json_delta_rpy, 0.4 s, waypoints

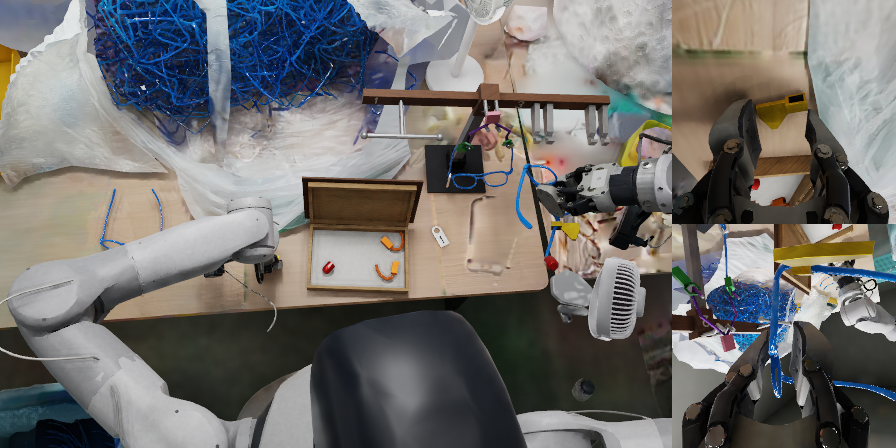R 402 -277 323, 21 66 -72, -86 48 19, 17. L 379 203 18, 13 1 -99, 98 17 13, 41. Camera 45 54 1144, 34 0 -94, 2 -100 0

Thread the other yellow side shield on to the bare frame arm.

{"right": {"position": {"x": -0.4, "y": -0.5, "z": 0.0}, "rotation": {"roll": 0.1, "pitch": -0.1, "yaw": 0.0}, "grip": 0.00}, "left": {"position": {"x": 2.3, "y": -0.3, "z": 0.6}, "rotation": {"roll": 0.0, "pitch": -0.2, "yaw": 0.0}, "grip": 0.43}}
